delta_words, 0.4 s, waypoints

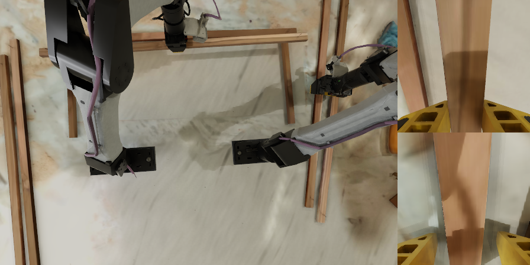R 523 662 192, 0 100 -1, 99 0 -11, 52. L -56 574 333, -1 100 -1, 8 -1 -100, 24. Camera 674, 3 100 4, 100 -3 0

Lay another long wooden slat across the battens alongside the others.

R left 3 down 4 near 1 tipleft 1 open 1 L down 37 away 4 cw 1 close 24
